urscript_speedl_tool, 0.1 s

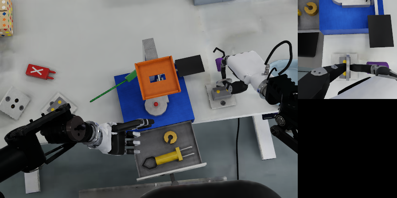R 194 1063 366, -49 87 -7, -18 -3 98, 4, tips -15 131 189, -17 164 199, -26 128 150, -48 134 144, -69 139 137. L 2 1055 250, 85 11 52, -14 99 2, 38, tips 57 126 193, 60 186 202, 60 136 146, 80 139 136, 101 145 128. Camera 1181, 0 96 29, 100 0 0

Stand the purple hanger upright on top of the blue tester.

speedl(in_tool([0.029, -0.030, 0.003, 0.06, -0.07, -0.17]), a=5) # right
rq_move(255) # right
set_thumb([0.000, 0.000, 0.000]) # right
set_index([0.000, 0.000, 0.000]) # right
set_middle([0.000, 0.000, 0.000]) # right
set_ring([0.000, 0.000, 0.000]) # right
set_little([0.000, 0.000, 0.000]) # right
speedl(in_tool([0.037, -0.004, 0.056, -0.01, 0.04, -0.28]), a=5) # left
rq_move(159) # left
set_thumb([0.000, 0.000, 0.000]) # left
set_index([0.000, 0.000, 0.000]) # left
set_middle([0.000, 0.000, 0.000]) # left
set_ring([0.000, 0.000, 0.000]) # left
set_little([0.000, 0.000, 0.000]) # left
